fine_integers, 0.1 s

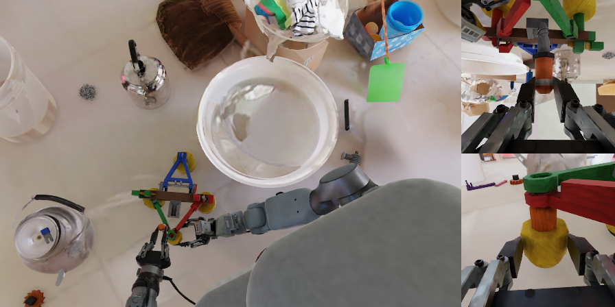R 263 204 46, 25 93 -27, 96 -27 -1, 50. L 279 210 214, 75 -45 -48, 49 87 -4, 20. Camera 110 68 1198, 28 -14 -95, -44 -90 0
26306,20450,4615,-16352,-12377,-12267,4982,27894,21025,21411,5074,20289,-3538,2014

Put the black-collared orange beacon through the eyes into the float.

26309,20455,4623,-16359,-12372,-12267,845,26504,21227,20738,5557,20299,-3337,0
